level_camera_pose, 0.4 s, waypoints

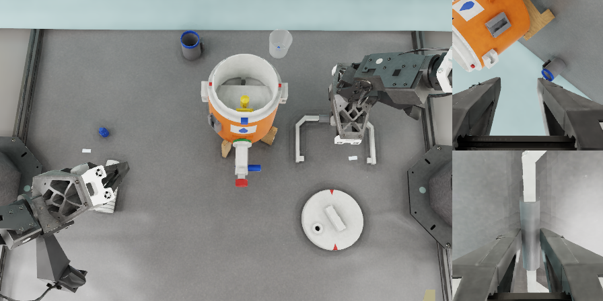R 228 780 299, 1 100 2, -3 2 -100, 13. L -164 586 139, 63 60 50, -71 70 5, 28. Camera 810, 0 96 28, 100 0 0
R557695325501600502497502400013 L459647285563560550429570505028

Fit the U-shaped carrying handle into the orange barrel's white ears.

R553676313500600503549502413000 L459647285563560549429570505028
